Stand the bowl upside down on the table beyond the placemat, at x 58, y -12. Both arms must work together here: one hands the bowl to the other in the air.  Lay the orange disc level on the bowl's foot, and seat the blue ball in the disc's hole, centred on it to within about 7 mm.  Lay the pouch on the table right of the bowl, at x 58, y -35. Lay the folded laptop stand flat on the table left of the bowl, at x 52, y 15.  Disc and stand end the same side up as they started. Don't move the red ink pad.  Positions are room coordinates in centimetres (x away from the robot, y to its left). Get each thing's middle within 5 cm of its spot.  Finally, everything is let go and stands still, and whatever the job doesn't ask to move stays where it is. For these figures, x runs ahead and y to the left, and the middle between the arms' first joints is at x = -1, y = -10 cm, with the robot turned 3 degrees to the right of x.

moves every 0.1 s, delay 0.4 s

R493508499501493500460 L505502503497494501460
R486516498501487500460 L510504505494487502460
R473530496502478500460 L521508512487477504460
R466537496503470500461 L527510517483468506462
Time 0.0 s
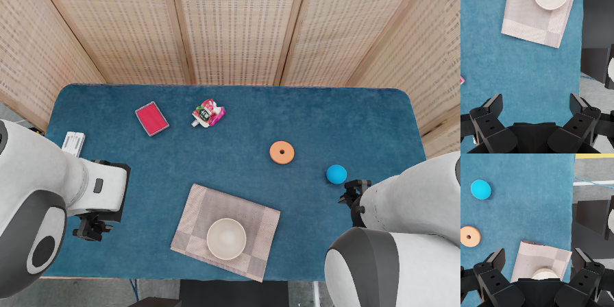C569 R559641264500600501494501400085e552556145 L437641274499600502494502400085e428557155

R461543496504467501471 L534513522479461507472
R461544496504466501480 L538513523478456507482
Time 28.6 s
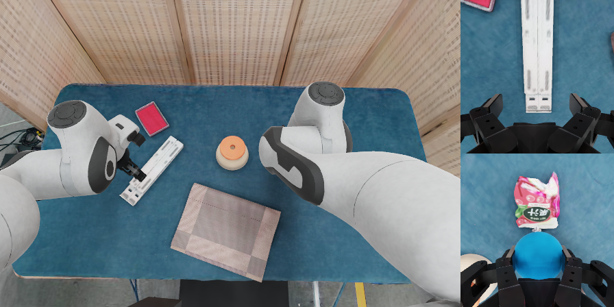C569 R540692324500600500567500425051e548563227 L425689310500600500581500441085e432553219

R447497514
R464498510
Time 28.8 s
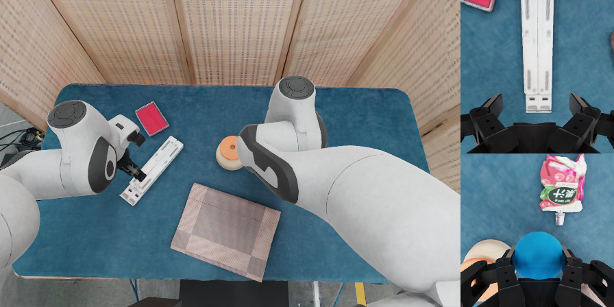C569 R527691327500600500567500425051e544565229 L425689310500600500581500441085e432553219

R477498507
R492499503
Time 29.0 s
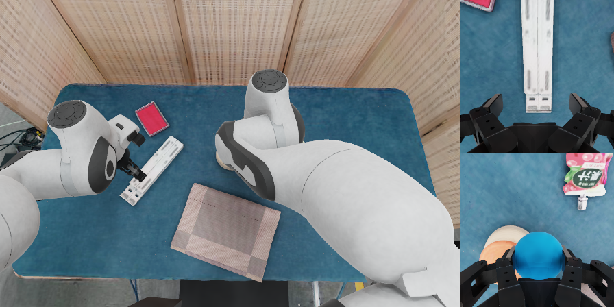C569 R513691330500600500567500425051e540568232 L425689310500600500581500441085e432553219

R498499502
hold
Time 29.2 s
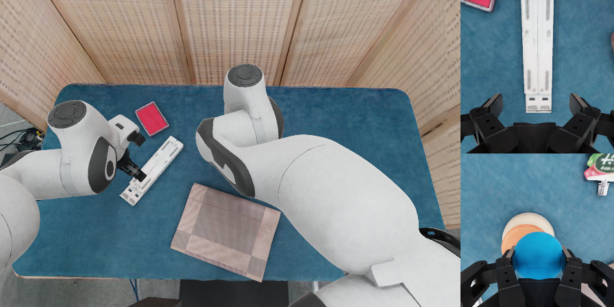C569 R504690333500600500567499425051e537570234 L425689310500600500581500441085e432553219

hold
hold
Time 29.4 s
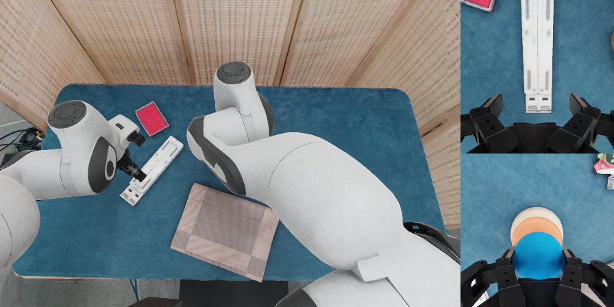C569 R502690334501600500566499425051e536571234 L425689310500600500581500441085e432553219

hold
R501507500
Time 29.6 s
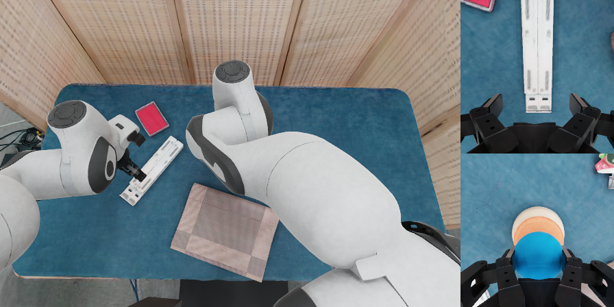C569 R502690334501600499566499425051e536571235 L425689310500600500581500441085e432553219

R501513500
R501514501
R500510500
R500503500
hold
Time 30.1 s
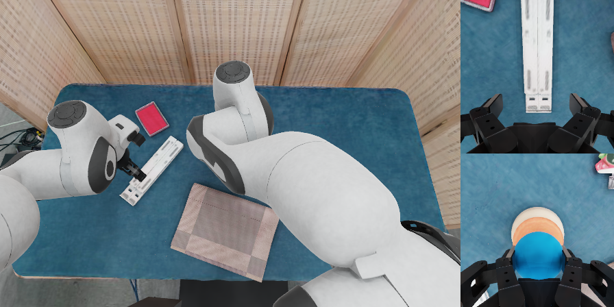C569 R503692334501600499566499425051e536572235 L425689310500600500581500441085e432553219

R500501500501500501534
R500501500501500501534
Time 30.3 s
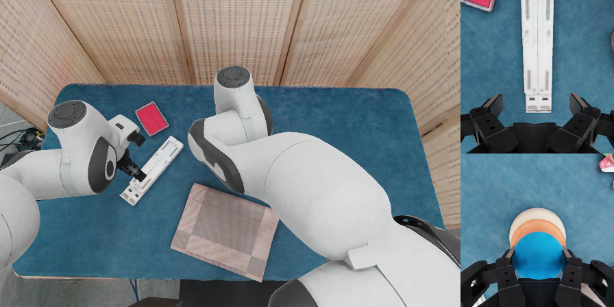C569 R503695334501600499566499425051e536573236 L425689310500600500581500441085e432553219

R500501499500500500534
R499500499500500500527
